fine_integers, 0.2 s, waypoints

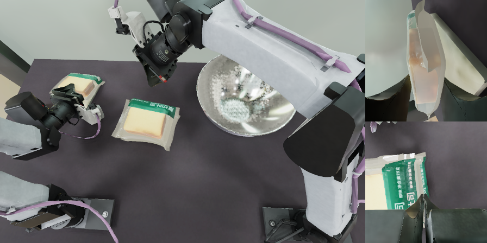R 337 111 161, 1 69 -72, 93 -27 -25, 0. L 378 407 41, 91 -18 -38, -38 6 -92, 36. Camera 54 1 555, 39 4 -92, 4 -100 -3
33650,11050,16067,-20303,-13797,-5620,0,37767,40652,4103,-13789,16521,-11162,3634

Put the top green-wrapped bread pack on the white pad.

34196,11074,13854,-20024,-14058,-5420,0,37481,40810,4724,-13745,16415,-11157,4484
